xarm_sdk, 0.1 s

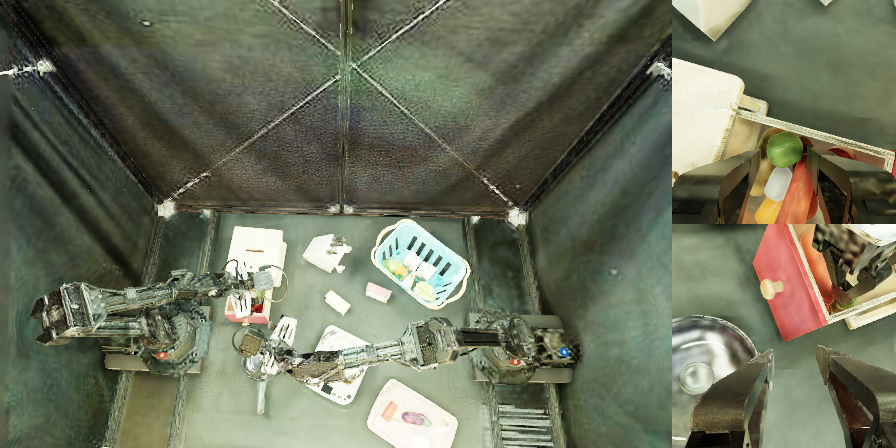R 12 195 105, 52 52 -68, 85 -36 38, 34. L 128 235 77, 19 -38 -91, -97 -24 -10, 38. Camera -210 6 1259, 43 1 -90, 3 -100 0
right.set_servo_cartesian([12.3, 195.1, 105.3, 150.5, -38.6, 86.8])
right.set_gripper_position(463)
left.set_servo_cartesian([128.3, 235.4, 76.8, -173.5, -24.3, -79.0])
left.set_gripper_position(518)

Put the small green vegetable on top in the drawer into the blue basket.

right.set_servo_cartesian([12.3, 195.2, 105.4, 150.5, -38.7, 86.7])
right.set_gripper_position(456)
left.set_servo_cartesian([128.4, 232.4, 71.4, -173.7, -24.5, -78.7])
left.set_gripper_position(533)
